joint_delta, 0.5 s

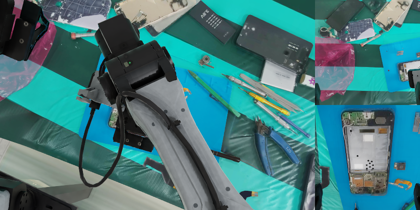R joints 50 120 103 -75 0 -48, 257 73 91, -1 -2 -100, 99 14 -1, 98. L joints 14 77 98 -84 7 12, 273 275 302, 47 -1 -88, 0 -100 2, 98. Camera 154 13 750, 18 7 -98, 40 -91 1

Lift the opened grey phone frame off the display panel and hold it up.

R500517433585497494500
